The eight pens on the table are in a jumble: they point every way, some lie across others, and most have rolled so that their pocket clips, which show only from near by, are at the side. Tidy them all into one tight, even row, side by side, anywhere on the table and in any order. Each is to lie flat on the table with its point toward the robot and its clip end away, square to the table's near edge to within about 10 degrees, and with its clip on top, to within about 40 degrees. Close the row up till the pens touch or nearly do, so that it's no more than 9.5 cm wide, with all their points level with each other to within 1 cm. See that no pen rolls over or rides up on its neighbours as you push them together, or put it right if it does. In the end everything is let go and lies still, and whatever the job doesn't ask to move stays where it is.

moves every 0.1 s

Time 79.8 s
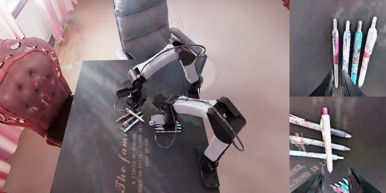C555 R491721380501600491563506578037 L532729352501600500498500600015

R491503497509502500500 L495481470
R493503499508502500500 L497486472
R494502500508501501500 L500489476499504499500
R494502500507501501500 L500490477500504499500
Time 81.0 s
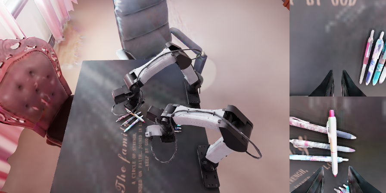C555 R488722378501600499564500577037 L528724336502600500497500600015

R498500502 L502493495
R498500502 L502494497
R498500501 L502494498
L502494498
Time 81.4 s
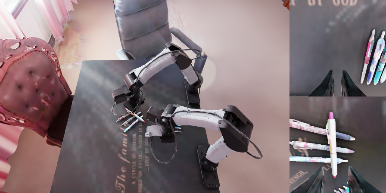C555 R488722378501600500564499577037 L528723335502600500498500600015

L502494498
L501495498
L501497498
hold
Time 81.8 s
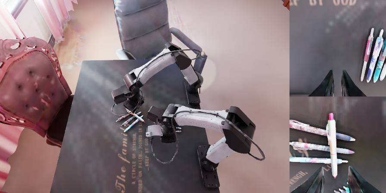C555 R488722378501600500564499577037 L529722335502600500499500600015

hold
hold
hold
R509509491
R518517482
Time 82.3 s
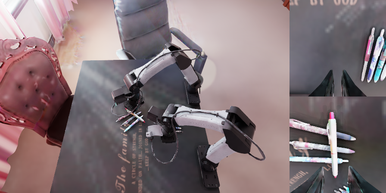C555 R489723377501600501564499577038 L529722335502600500499500600015

R518517483
R520520481
R517519480498502502500
R514516486498503502500
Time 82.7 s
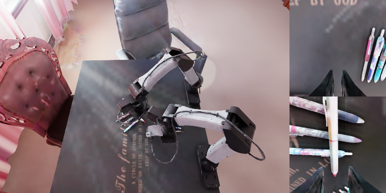C555 R496730371503600502563496578038 L529722335501600500499501600015

R508516491498502502500
R500515496498502503500
R498513499498502503500
R499510501
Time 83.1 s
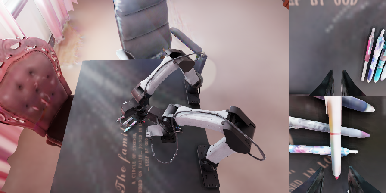C555 R497734369501600501563498577038 L529722335501600500499501600015

R499507502
R500506502
R501506503
R502506504
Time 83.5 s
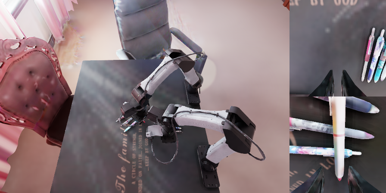C555 R497734368500600500564500577038 L529722335501600500499501600015

R503506504
R502504504
R500502502500501500470
R499500501500500500470
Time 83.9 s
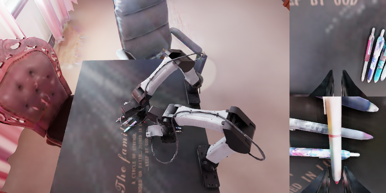C555 R497735369500600501564499577017 L529722335501600500499501600015

R500500500500500500485
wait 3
R500500501500500500505
hold
R501489500
R501478500
R501467500 L494499508505503498521
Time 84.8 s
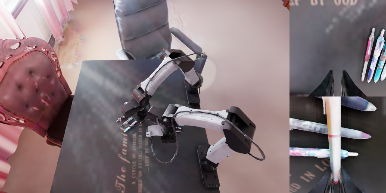C555 R498735369502600502564498577012 L529722335502600500499500600020

R498457499 L489498516510505497521
R502457500495499503500 L481496527517509495511
R508460504492498505500 L475494537521512494500
R516467507490496506500 L472493541524514493500
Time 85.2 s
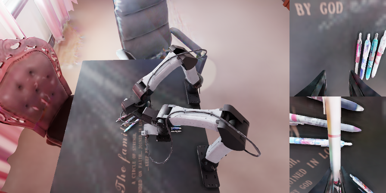C555 R499726370500600499563501577012 L523721340506599511504488599036

R518475507488495506500 L473492542526515493500
R515482505486494507500 L474491542527515492500
R512485502484493509500 L476490542527515492500
R510487500483493510500 L478490543528515491500
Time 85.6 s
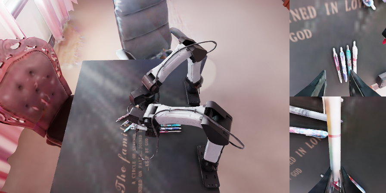C555 R507723375497600491561509579012 L513719350514594532515466593036

R508488498483493510500 L481490543528515490500
R506488496483493510500 L483490544528515490500
R505488495484493510500 L484491545528515490500
R503488495485493510500 L488492545527515490500
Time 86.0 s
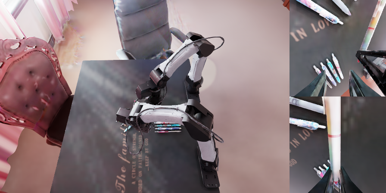C555 R513724378493598479557521580012 L505718361526583550524445580036

R501487494486493510500 L491494542525513490500
R499487494488494509500 L496495536522511491500
R497488493490495507500 L500495532518509491500
R496488493492496506500 L501496528516507492500
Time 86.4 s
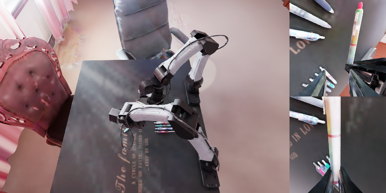C555 R515723378490596472553528580012 L501718369535572560527431567036

R495488493493497506500 L502497526514506493500
R496489494494497506500 L504498524512505493500
R496488494494497505500 L505498522510505494500
R496488495494497505500 L504498521510504494500
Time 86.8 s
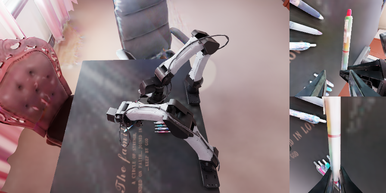C555 R515723378489595471552530580012 L500718374539566564528425560036

R496489495494497505500 L504499520509504494500
R497489495494498505500 L503500520509504494500
R496489495495498505500 L504501518508504494500
R496489494495498505500 L505500515507503494500
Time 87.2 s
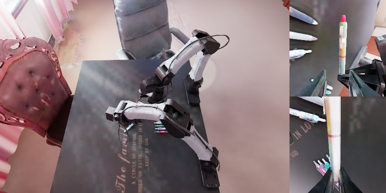C555 R516723378489595470552531580012 L499718376541563566529423556036

R495488494495498505500 L506499512506502495500
R495489494495498505500 L506499511505501495500
R495490495496498504500 L505499510504501495500
R497495497497499502500 L505499510504501495500
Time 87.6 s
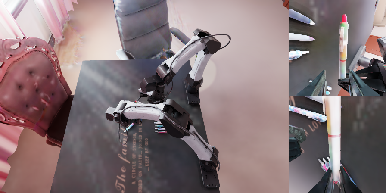C555 R515721377486593466550536579012 L499718377543561566528421555036

R498498499 L504500509504501496500
L503500506503501497500
L502500503
hold
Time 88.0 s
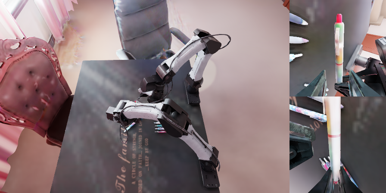C555 R515721377486593465549537579012 L500718379545558568526419552036

hold
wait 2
L503503504
L506506510
L509510514
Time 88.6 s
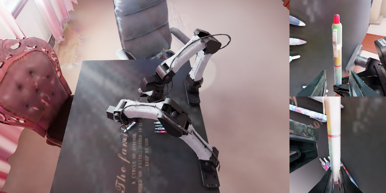C555 R515721377486593465549537579012 L501719381546558568526418552036

L510513515
L506509510
L500504505
L497500501500497502500
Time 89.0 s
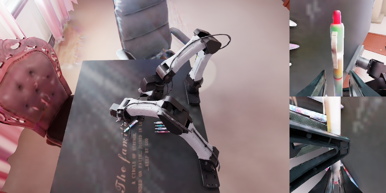C555 R515721377486593465549537579012 L504722384547558567526419552036

L498499499
L499498499
L499496499
L498495499
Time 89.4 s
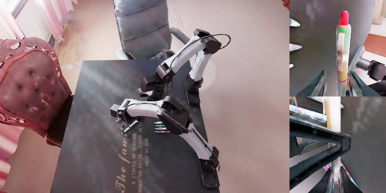C555 R515721377486593465549537579012 L504724384547558567525419553036

L498494499
L498493500501500502473
L498495499500500501473
L499498499500500500486
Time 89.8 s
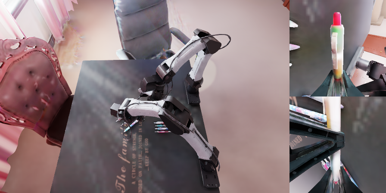C555 R514721377486593465549537579012 L504722385545558568526419552013

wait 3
L500500500500500500505
hold
R500500500500500500514
R500500500500500500514
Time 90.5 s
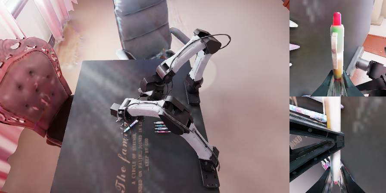C555 R514721377486593465549537579020 L504722384545558568526419552013

R500500500500500500510
hold
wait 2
R502490504
R504480507
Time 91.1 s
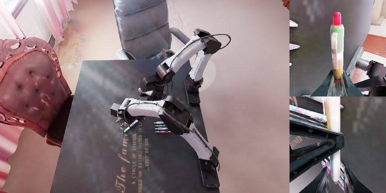C555 R514719377486593465550537578025 L504722384545558568525419552013

R506468512
R509462514
R511475511 L502498495497499501500
R512490507502498497500 L505496489494497502500
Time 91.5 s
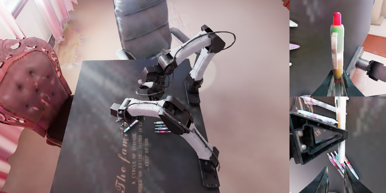C555 R514708380482592464549540577025 L504722384545558568526419553013

R512503504502497496500 L510495481489495504500
R509505503502498496500 L513495474484492505500
R506504501501498497500 L513499471481490506500
R505503501 L512503470480489506500
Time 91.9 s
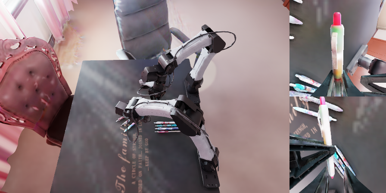C555 R516708381484592465549538578025 L510717377538568563526427563013

R499502499502493499500 L512508471479489506500
R494502497504488500500 L513510472478489506500
R486502494506482501500 L513512473478488506500
R483503492507478502500 L514513474478489506500
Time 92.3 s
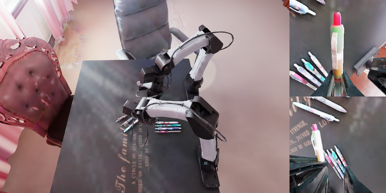C555 R513708380488594467540535585025 L515716369528580552523441578013

R483505492508475502500 L515514477479489506500
R484508492509473502500 L514516477479489506500
R483510492510473502500 L514518477480489506500
R483512492510472502500 L513518477480489506500
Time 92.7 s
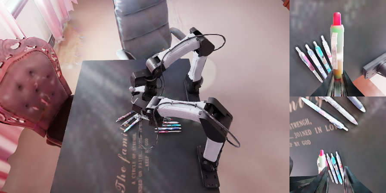C555 R506709377494595470518530594025 L522718363520590539518457588013

R484514490511472502500 L512519478481489506500
R484515490511471502500 L511518479481489506500
R484516490511471502500 L510520479482489506500
R484517491511471502500 L510520479482489506500
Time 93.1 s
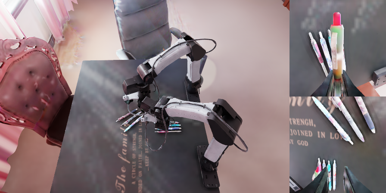C555 R499713373498597477491523597025 L527721358514595526513472595013

R484518491511472502500 L509521479483490506500
R484519490511472502500 L509520480483490507500
R484519490512471501500 L507520480484491507500
R484519490512472501500 L507520481485491507500
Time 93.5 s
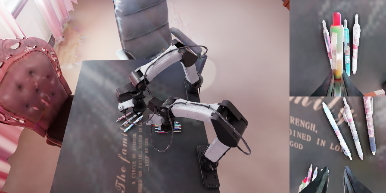C555 R492717369500599485465514592025 L532725354509599515508485599013

R491515495509479500500 L502516485489492506500
R494514497509481500500 L501514486490493505500
R495513498509482500500 L500512487491494505500
R492513495509483500500 L501513488491495505500
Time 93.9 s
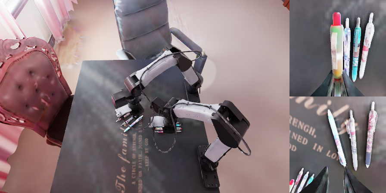C555 R488719367500600491448508585025 L533728351506599508503491600013

R496513496507487499500 L501511489492496504500
R499513498507489498500 L500510490493497504500
R499511499506489498500 L499509491494497503500
R497511497506489499500 L500509491494497503500
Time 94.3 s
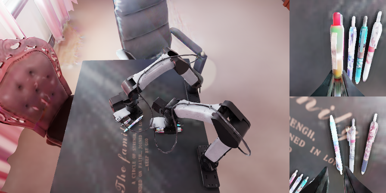C555 R485721365500600494439504579025 L534729350504600506501494600013

R497512497506489499500 L501509491494497503500
R499512497507489499500 L501509491494498503500
R500512497507491498500 L501509491494498503500
R501510498506493498500 L499508492495498503500
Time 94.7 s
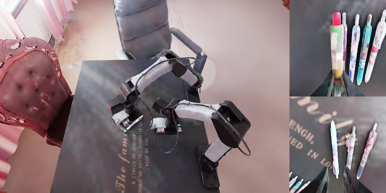C555 R483722364499600497432501573025 L535730349504600504500496600013

R503509500504496498500 L499507493495498503500
R505509502504498498500 L499506493495499502500
R505508502504498498500 L499506493496499502500
R505508502503499498500 L499506493496499502500
